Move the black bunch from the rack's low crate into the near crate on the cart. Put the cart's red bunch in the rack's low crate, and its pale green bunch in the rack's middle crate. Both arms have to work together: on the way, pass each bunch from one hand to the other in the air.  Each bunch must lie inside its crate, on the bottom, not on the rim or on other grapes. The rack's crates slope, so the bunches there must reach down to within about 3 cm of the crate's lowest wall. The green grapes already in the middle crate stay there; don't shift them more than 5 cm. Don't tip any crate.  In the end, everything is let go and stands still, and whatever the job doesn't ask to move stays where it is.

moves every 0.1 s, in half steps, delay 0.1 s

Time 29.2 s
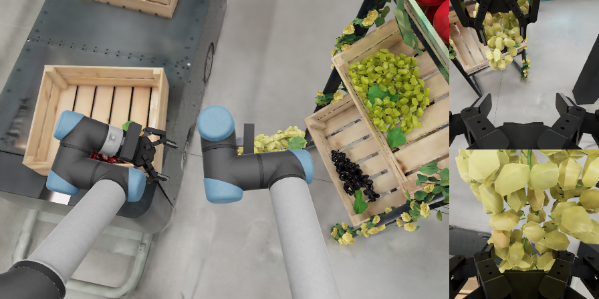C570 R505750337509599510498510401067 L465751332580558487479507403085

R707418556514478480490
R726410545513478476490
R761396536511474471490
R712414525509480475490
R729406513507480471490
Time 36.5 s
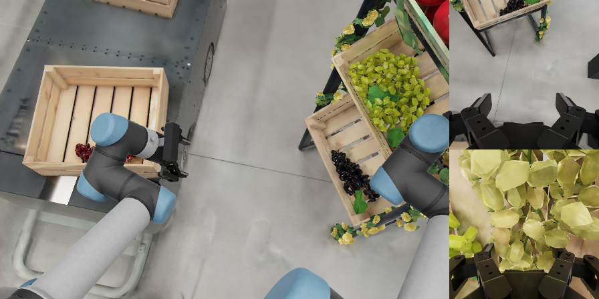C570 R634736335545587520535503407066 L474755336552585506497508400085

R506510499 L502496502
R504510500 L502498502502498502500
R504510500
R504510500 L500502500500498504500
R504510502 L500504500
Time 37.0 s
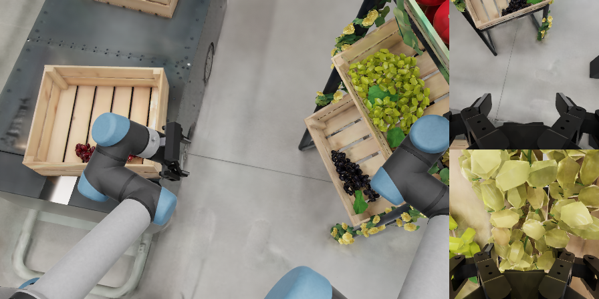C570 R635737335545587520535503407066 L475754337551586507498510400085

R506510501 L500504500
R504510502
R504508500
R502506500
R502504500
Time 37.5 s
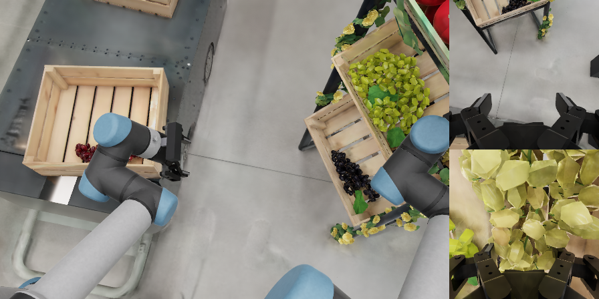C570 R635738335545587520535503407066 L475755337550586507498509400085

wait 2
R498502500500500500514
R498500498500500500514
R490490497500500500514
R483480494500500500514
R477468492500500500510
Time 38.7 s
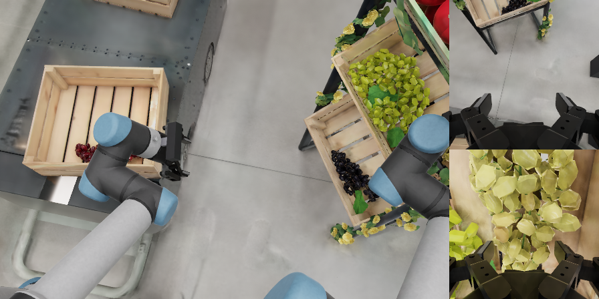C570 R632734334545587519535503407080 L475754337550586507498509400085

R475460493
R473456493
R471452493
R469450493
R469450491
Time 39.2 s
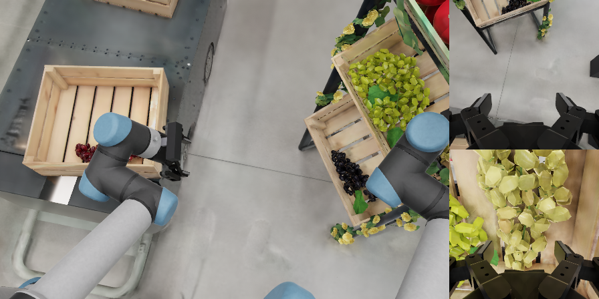C570 R628729333545587519535502406080 L475754337550586507498509400085

R473456493
R473456493
R473456493
R471452493
R471450493
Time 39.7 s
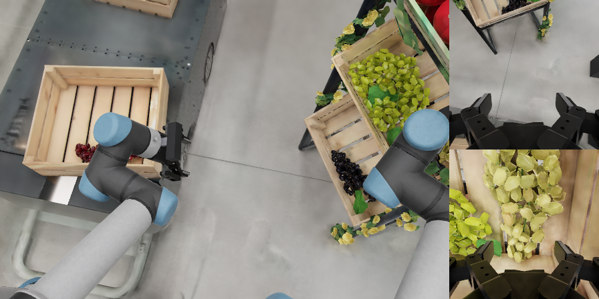C570 R624724331545587519535502406080 L475755337550586507498509400085

R471450491
R469450491
R473456493
R479464494
R486474498
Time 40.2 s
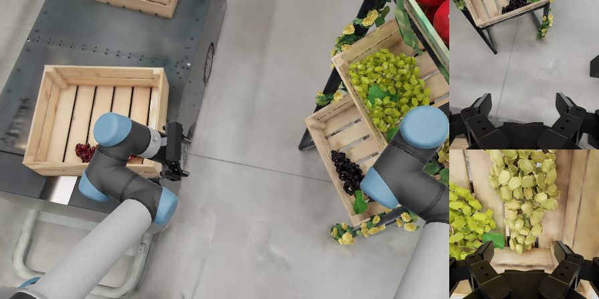C570 R620718330545587519535502406080 L475755337550586507498509400085

R492482499
R496486500
R496488500
R498488500
R498490500
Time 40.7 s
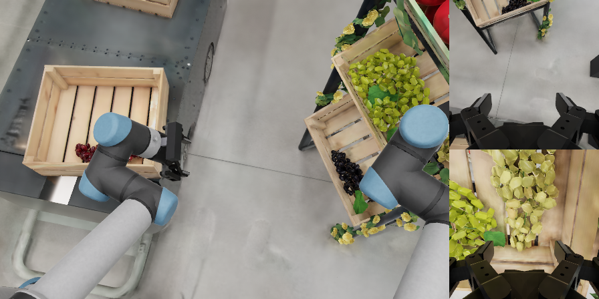C570 R619716330545587519535502407080 L475755337550586507498509400085

R498492500
R498496500
hold
hold
hold
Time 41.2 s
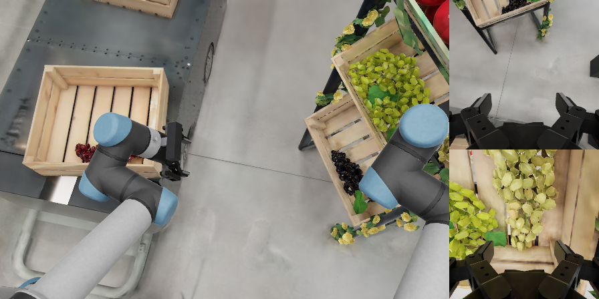C570 R619715330545587520535503407080 L475755337550586507498509400085

hold
R482506502494492499500
R430520502483476494500
R357536498468450483500
R283554484451422473500
R226568462438400463500
R273556463448416467500
R264558441444408464500
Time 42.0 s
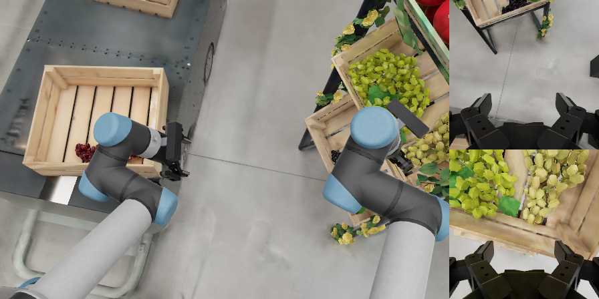C570 R596720329548586518559483421080 L475755337550586507498509400085

R275554426445408462500
R290552419447408460500
R329544426456424465500
R383532444469446475500
R432520463480468484500
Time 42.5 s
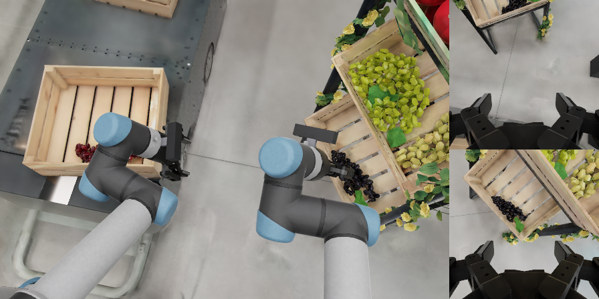C570 R564727319556580519580453463080 L475755337550586507498509400085

R466512480489482491500
R483508490494492497500
R493506493
R498506496
R500504496
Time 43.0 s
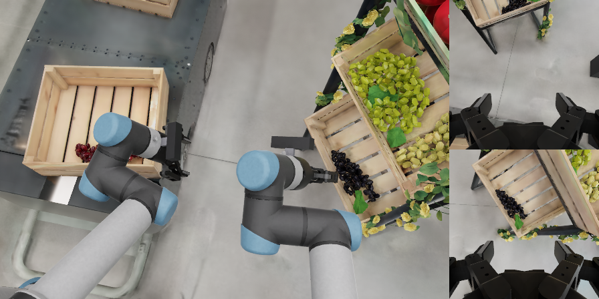C570 R557729316558579520581447474080 L475755337550586507498509400085

R500504498
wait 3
R502502504
R509512511498496500500
R521526522494492501500
R536546534490488501500
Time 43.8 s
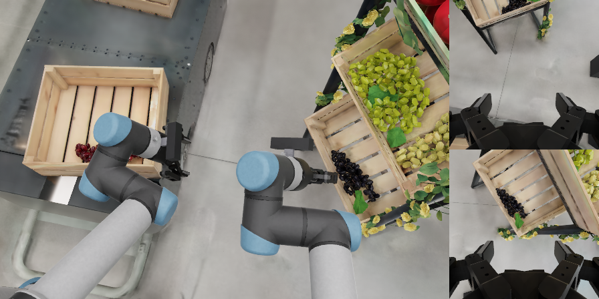C570 R558730316558579520581447475080 L475755337550586507498509400085

R551566547484482502500
R569586557480478504500
R586606565476472505500
R600624569474466505500
R616642570472462505500
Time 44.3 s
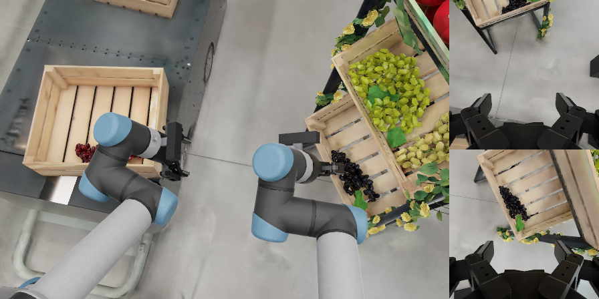C570 R565740323555581519583446488080 L475755337550586507498509400085

R630656566472458505500
R641668559472454505500
R650676550472452503500
R657684539472448503500
R660688525474448503500
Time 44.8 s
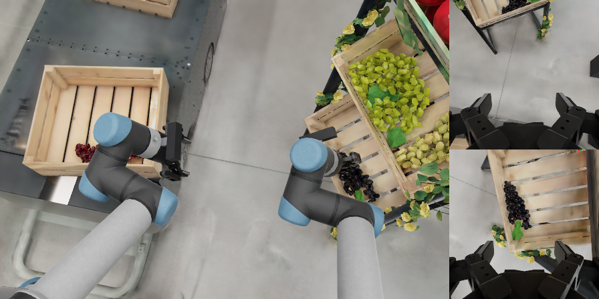C570 R584763333549585518585449514080 L475755337550586507498509400085

R660690511476446501500
R657688497478446500500
R651682485480446498500
R642676474482448498500
R631666465483450496500
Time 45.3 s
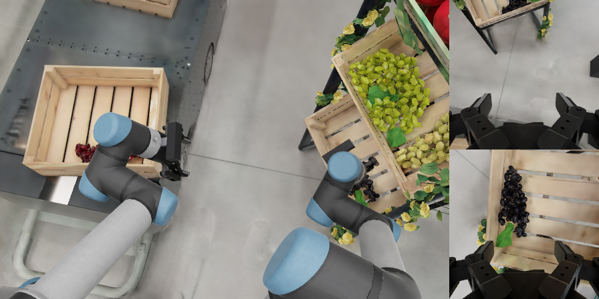C570 R607790334543588520577453544080 L475755337550586507498509400085

R618654457485454496500
R604638454489458495500
R587622454491462495500
R572602458491468495500
R556582464494474497500
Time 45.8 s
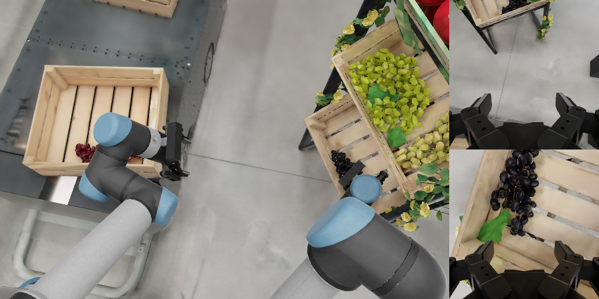C570 R624813329540589523563455563080 L475755337550586507498509400085

R541560471496482496500
R526538481498488498500
R517522488498494498500
R509512493
R506508497
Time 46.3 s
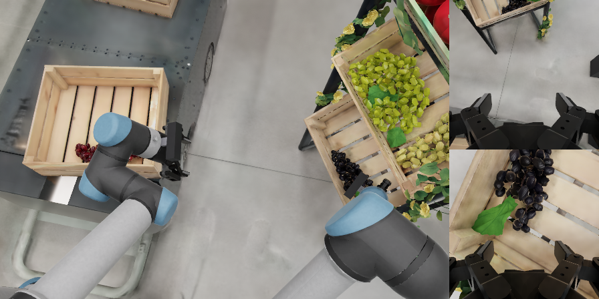C570 R630821325539589525556456570080 L475755337550586507498509400085

R504504498
R504504500
R504502500
hold
hold
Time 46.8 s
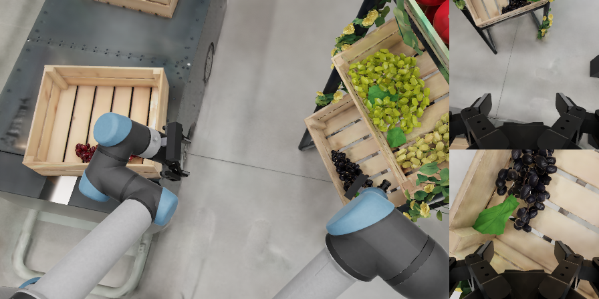C570 R630822325539589524556456571080 L475755337550586507498509400085

hold
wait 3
R502510504502500500476
R507520507502500500476
R509532511502500500476
R511540513
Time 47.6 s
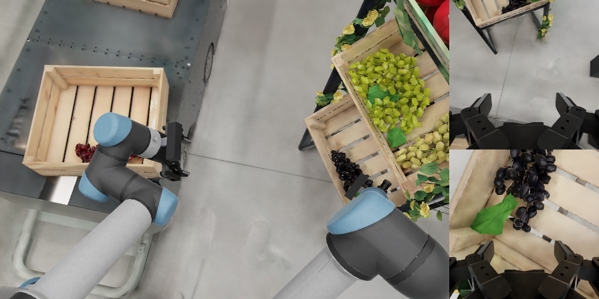C570 R631823325539589525556456570073 L475755337550586507498509400085

R513544513500500500490
R511542513
R513542513
R513544513
R513544513
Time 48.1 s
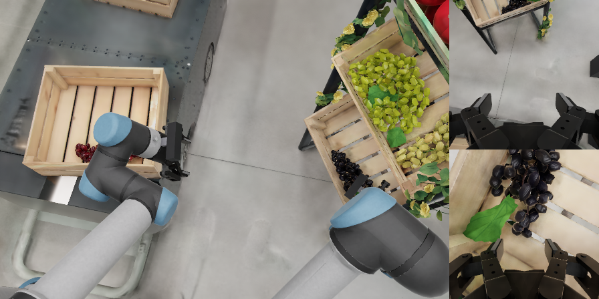C570 R633829327539588525556455570055 L475755337550586507498509400085

R513544513
R511542511
R511538511
R509534509
R509530509
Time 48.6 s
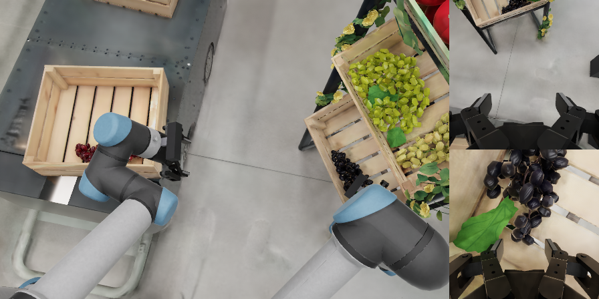C570 R635835329539588525556455570055 L475755337550586507498509400085

R507528507
R507526507500502502500
R507524505
R507522505
R505520506
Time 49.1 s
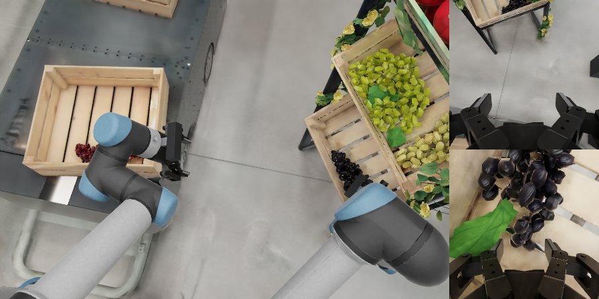C570 R636839330539589525556456570055 L475755337550586507498509400085

R504518504
R502518504
R502516504
R502514504
R502512504
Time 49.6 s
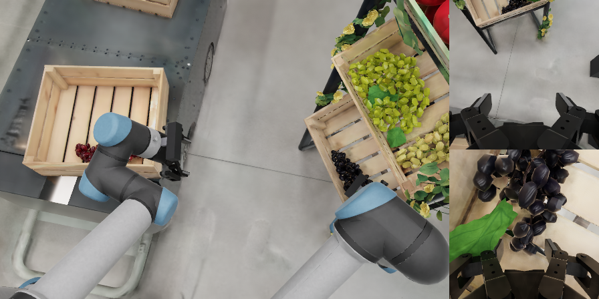C570 R637841331539589525556456570055 L475755337550586507498509400085

R502512504
R502510502
R502510502
R500510502
R500510502
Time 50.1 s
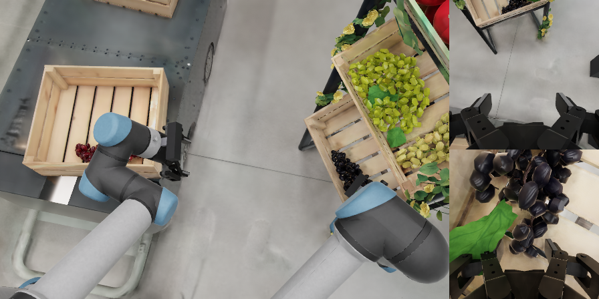C570 R638843331539589525556456570055 L475755337550586507498509400085

R500510502
R500510502
R500508502
R502508502
R502508502
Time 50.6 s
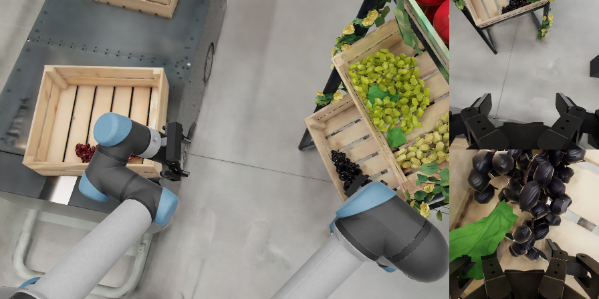C570 R638844331539589525556456570055 L475755337550586507498509400085

R502508502
R500506502
R500504502
hold
hold
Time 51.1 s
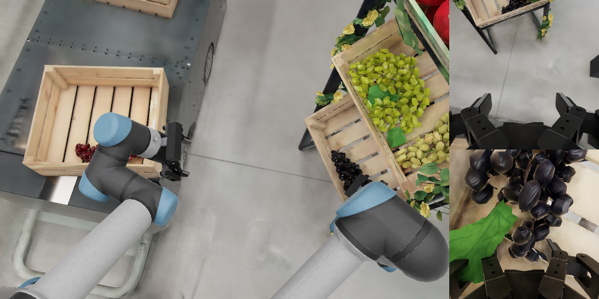C570 R638845332539589525556456570055 L475755337550586507498509400085

hold
R498502500502500500460
R498502500502500500460
R498502500502500500460
hold
R500500498500500500460
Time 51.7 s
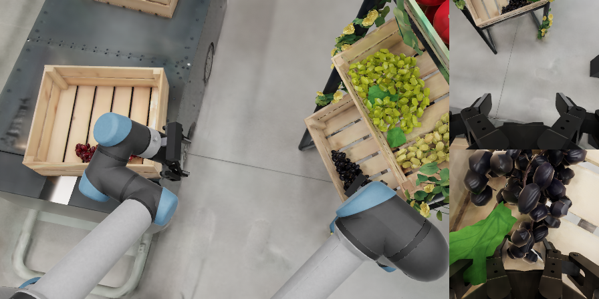C570 R638845332539588525556455569043 L475755337550586507498509400085

R500500498500500500460
R500500498498500500460
hold
hold
hold
hold
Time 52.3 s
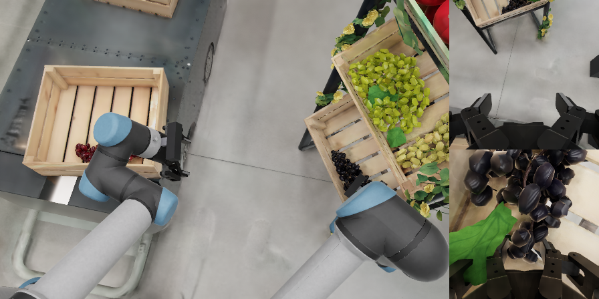C570 R638845332539589525557455569042 L475755337550586507498509400085

hold
hold
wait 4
R494488501502498500490
R488478497
R481470494504498502490
